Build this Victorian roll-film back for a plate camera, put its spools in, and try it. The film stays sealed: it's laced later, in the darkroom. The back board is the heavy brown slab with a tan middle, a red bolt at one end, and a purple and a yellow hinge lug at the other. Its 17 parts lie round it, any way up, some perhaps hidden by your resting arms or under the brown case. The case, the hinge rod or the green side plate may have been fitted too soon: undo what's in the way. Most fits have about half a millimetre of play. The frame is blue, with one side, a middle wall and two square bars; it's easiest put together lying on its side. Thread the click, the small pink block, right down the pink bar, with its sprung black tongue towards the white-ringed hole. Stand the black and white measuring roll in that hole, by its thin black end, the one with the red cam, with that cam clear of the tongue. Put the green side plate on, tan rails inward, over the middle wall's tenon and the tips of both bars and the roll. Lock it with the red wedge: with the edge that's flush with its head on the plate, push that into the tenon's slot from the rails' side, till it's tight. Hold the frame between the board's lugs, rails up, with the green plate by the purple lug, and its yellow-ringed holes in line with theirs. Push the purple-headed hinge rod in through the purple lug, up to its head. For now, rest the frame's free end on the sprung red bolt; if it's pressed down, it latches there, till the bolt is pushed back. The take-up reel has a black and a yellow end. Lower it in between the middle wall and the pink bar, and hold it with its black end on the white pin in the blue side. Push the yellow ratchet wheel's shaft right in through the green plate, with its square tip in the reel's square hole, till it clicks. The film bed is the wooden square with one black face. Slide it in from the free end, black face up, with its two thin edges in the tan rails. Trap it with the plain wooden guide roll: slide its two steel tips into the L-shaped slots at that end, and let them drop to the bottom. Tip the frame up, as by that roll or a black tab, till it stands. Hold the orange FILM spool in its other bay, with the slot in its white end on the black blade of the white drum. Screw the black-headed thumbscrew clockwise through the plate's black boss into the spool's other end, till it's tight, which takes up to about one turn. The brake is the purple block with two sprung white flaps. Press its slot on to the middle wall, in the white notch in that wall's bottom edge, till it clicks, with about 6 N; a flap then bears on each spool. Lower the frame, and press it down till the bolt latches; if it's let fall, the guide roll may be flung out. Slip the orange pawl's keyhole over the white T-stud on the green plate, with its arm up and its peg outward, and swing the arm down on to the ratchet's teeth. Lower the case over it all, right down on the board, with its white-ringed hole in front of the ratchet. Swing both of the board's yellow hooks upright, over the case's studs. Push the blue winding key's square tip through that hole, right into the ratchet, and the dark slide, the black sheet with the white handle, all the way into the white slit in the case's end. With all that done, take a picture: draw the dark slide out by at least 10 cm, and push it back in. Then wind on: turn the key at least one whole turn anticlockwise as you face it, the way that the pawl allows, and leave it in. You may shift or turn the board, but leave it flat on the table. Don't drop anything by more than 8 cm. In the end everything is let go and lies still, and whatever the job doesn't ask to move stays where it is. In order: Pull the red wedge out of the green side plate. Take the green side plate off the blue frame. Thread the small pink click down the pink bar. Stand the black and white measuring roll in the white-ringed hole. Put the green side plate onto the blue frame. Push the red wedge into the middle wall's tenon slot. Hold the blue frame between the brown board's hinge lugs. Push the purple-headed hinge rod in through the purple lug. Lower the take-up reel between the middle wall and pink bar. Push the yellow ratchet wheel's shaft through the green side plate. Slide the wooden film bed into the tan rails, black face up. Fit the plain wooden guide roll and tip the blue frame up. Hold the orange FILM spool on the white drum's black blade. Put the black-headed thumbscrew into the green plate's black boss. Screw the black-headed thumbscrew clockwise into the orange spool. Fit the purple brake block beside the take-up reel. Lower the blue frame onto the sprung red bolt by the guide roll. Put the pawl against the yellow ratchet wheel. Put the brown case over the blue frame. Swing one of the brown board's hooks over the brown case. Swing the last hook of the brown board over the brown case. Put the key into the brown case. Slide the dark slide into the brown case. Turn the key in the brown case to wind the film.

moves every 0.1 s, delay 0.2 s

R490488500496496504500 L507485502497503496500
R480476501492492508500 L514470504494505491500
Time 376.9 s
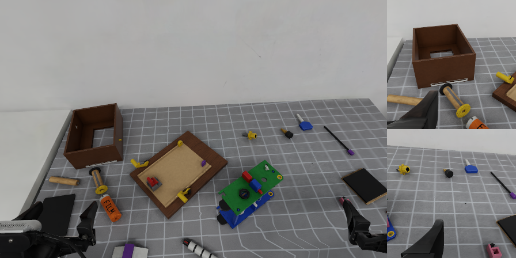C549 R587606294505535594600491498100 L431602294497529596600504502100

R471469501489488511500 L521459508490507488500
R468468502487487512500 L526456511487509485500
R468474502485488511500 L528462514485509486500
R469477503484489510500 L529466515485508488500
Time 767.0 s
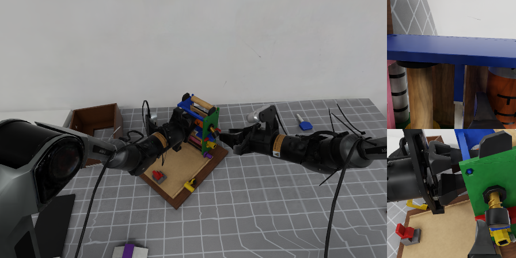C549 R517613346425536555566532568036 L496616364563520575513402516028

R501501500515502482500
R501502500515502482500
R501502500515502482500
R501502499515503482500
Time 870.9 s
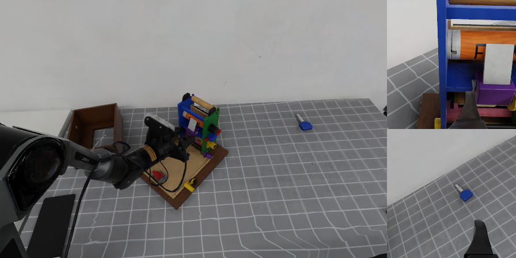C549 R591571318518556581588528461040 L489620354561532572576500435045

L500505499496500503471
L500506501496500504492
L502504502496500504500
L502502500498501503500
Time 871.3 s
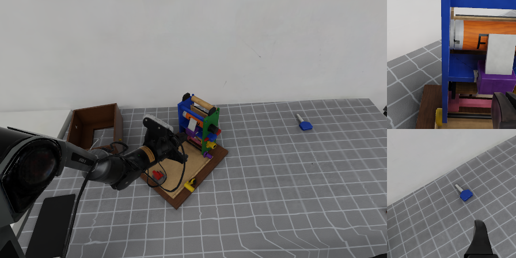C549 R591571318518556581588528461040 L488622354560535572577499436000

hold
L501498499
L501497499
L501497499
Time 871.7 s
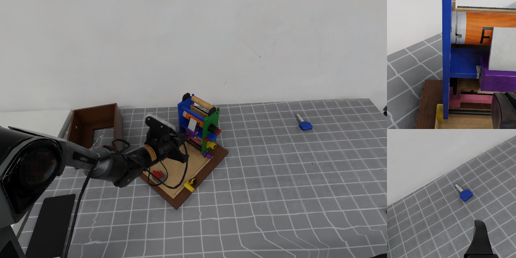C549 R591571318518556581588528461040 L488623354559539571577499436000

L501497499
L500498500
hold
hold
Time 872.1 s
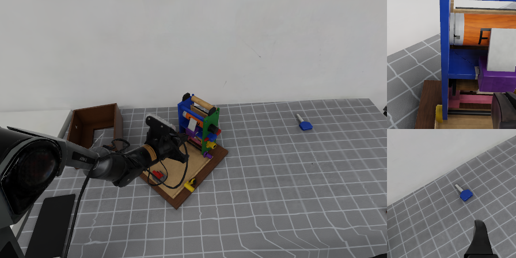C549 R591571318518556581588528461040 L488623354559539571577500436000

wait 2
L502499503
L504498505
L504499506
L504501504
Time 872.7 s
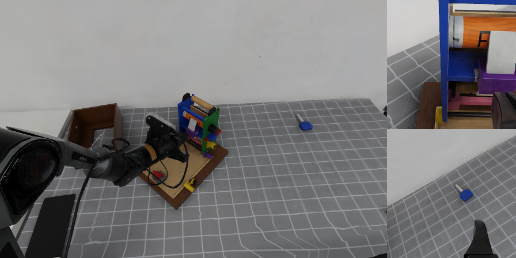C549 R591571318518556581588528461040 L488622355559539571577500436000

L504503503
L504505503
L504506503
L504507503
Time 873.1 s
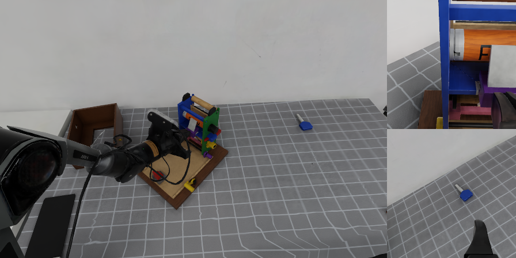C549 R591571318518556581588528461040 L490621356560538571576501436000

L504508504
L505508504
L504508504
L504509504
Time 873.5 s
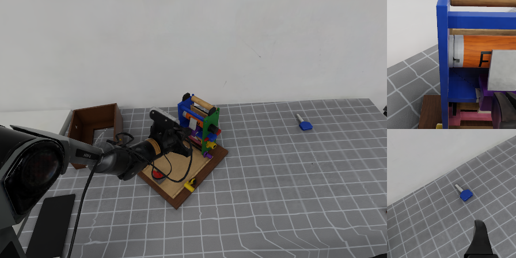C549 R591571318518556581588528461040 L491620358560537571576501435000

L505509505
L500500500500500500500
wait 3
L498499495499500500532
L496496490499501501532
L507481480498505505521
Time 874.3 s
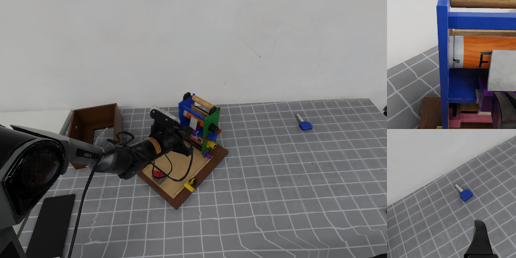C549 R591571318518556581588528461040 L491620358560537571576501435006

L517469471496508509500
L517457470498506513500
L512450473501503515500
L504455491507500517500
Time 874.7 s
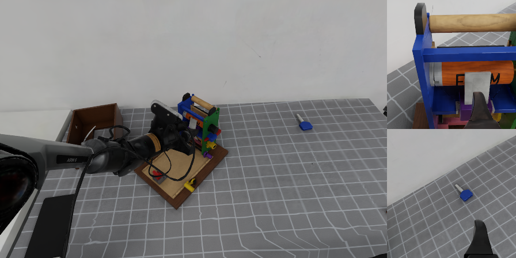C549 R591571318518556581588528461040 L494611352561541567572505431032

L499463506511498517500
L498475519513499518500
L500482524514501519500
L501485526514502519500
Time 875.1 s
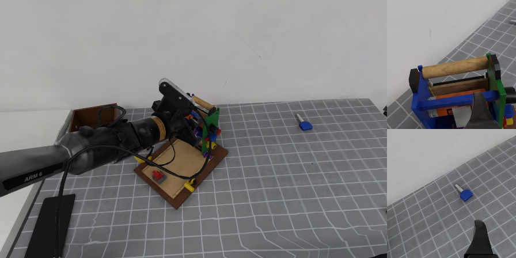C549 R591571318518556581588528461040 L497596349556545569569521431032

L503490527513502520500
L503493526511502521500
L504494525511503521500
L505495524510503521500
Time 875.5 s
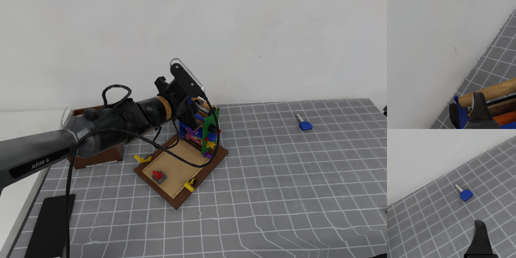C549 R591571318518556581588528461040 L497587357548543576561547436032

L505495523510504521500
L506496521510504523500
L507496520509505523500
L508497518508506523500
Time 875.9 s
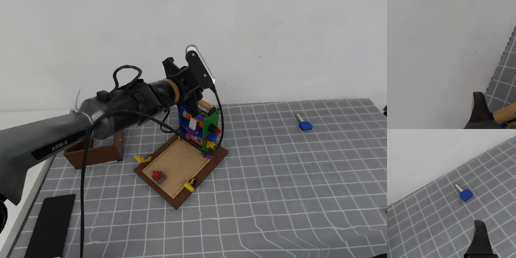C549 R591571318518556581588528461040 L499581367541543581544569442032

L508497517507506523500
L509499515505507522500
L510500513505507522500
L512501511504509522500
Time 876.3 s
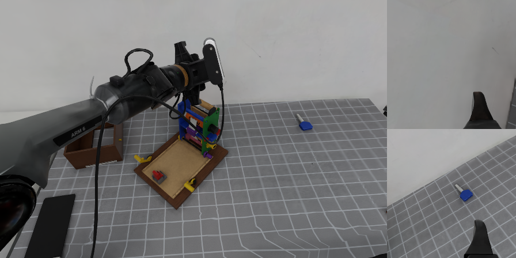C549 R591571318518556581588528461040 L502577373536543583520583448032

L513502510504509522500
L514502508503510522500
L514503506503511521500
L515505504502512521500
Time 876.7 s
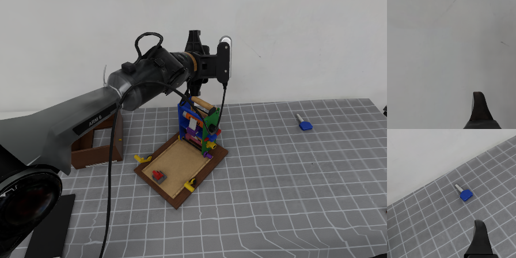C549 R591571318518556581588528461040 L505575376534545583497588453032

L516506503502513521500
L513515498498512521500
L510523494494511520500
L501536488488507517500
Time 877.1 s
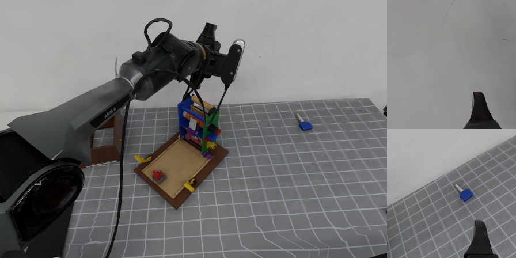C549 R591571318518556581588528461040 L510573378533550580468586460032

L493544484484502514500
L492540485485500510500
L491538485486499509500
L491536484487498508500
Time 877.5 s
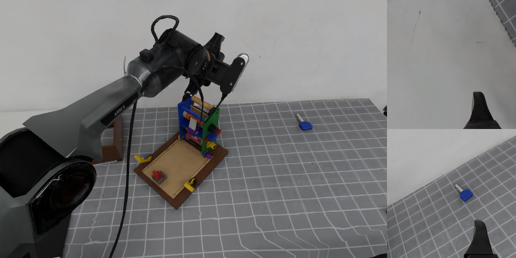C549 R591571318518556581588528461040 L509581375529563572451574455032

L491535484487498507500
L492532486488498506500
L494526489491499505500
L495523490492499504500
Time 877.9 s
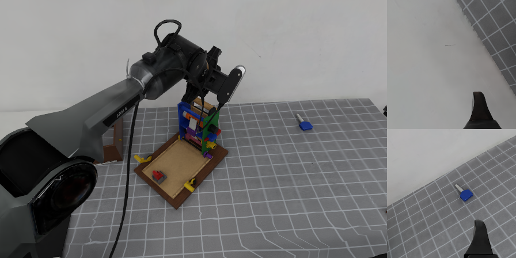C549 R591571318518556581588528461040 L506588371522573565447565446032

L496522491492499504500
L496521491493499503500
L497520491493499503500
L497520491493499503500
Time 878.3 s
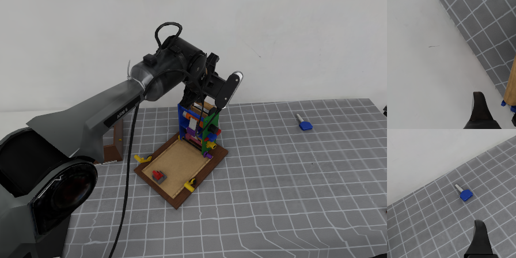C549 R591571318518556581588528461040 L504592368519577561445560441032

L497518491493499503500
L498518492494499503500
L499516494495499502500
L500515495496499501500
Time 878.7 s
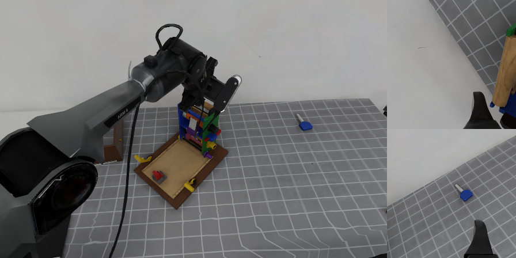C549 R591571318518556581588528461040 L503594367516579558445556439032

L500514496496500501500
L500513496496500501500
L500512497497500501500
L500512497497500501500
